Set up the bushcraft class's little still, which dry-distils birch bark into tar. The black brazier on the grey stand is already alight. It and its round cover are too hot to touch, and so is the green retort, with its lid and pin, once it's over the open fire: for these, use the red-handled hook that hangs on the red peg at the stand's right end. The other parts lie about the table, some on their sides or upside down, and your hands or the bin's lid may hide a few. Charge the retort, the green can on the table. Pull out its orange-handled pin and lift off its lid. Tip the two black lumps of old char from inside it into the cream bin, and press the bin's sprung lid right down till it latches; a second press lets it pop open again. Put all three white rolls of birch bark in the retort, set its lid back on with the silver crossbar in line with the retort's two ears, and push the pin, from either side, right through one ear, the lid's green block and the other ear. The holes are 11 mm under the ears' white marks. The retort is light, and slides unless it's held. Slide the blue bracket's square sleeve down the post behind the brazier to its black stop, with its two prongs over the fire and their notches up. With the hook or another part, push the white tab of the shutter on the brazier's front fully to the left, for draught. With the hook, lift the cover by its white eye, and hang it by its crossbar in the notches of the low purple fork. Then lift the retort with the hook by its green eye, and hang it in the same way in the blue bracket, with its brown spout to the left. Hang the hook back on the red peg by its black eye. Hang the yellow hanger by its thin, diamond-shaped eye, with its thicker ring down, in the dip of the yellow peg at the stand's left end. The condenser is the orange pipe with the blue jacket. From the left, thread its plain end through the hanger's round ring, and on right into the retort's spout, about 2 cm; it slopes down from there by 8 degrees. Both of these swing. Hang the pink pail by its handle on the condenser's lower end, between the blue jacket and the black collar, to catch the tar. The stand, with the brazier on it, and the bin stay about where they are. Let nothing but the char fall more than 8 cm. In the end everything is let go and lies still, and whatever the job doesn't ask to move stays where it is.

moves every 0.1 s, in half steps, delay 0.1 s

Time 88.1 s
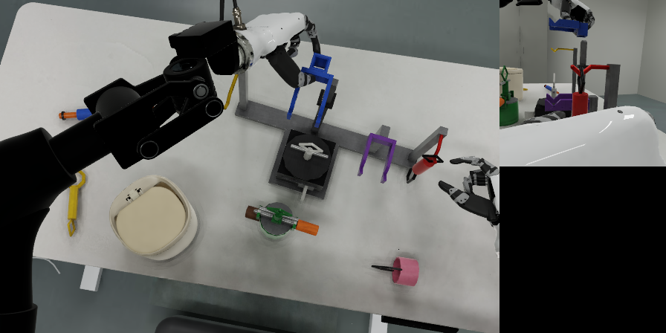C575 R588710305415485550551495586038e602670203 L531670336571567479524504597036e436629281

Re494514487 L527502494
R495514493 L510498497
R495506497
hold
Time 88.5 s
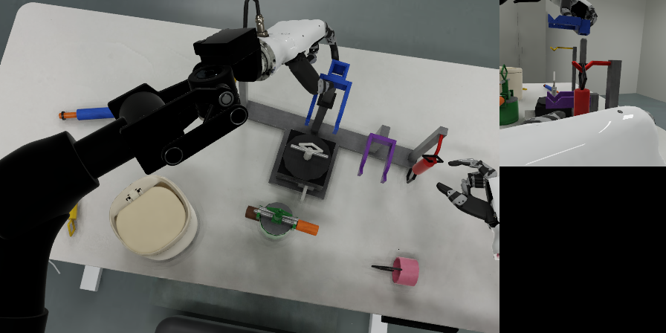C575 R588711305415484550551496586038e601672202 L533670335571567479525504597036e440629280

hold
hold
hold
hold
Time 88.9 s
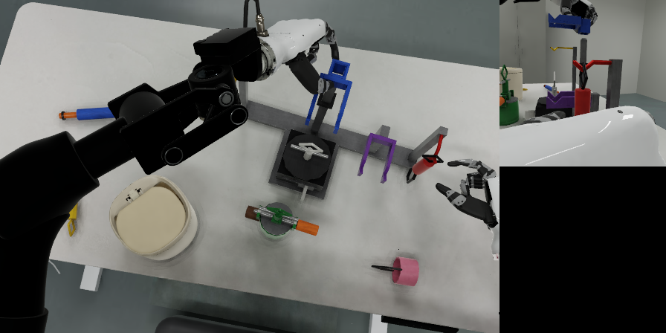C575 R588711305415485550551496586038e601672202 L534670335571567479524504597036e440629281

hold
L498506500
L498512500
L496518501
L496516501500500502490
L498516500e502490498
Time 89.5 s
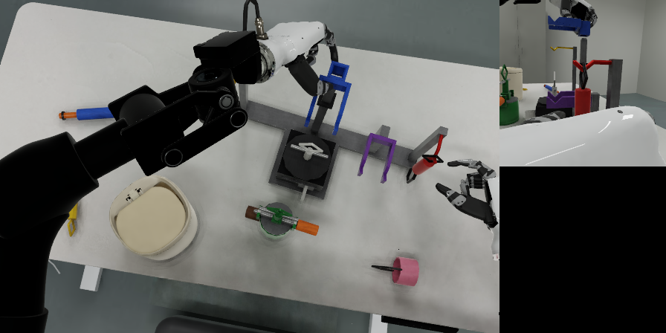C575 R588711305415485550551496586038e601672202 L533672335571568479524504597036e440629281

L500516500e504488497
L498512500
L500512500
L500514500
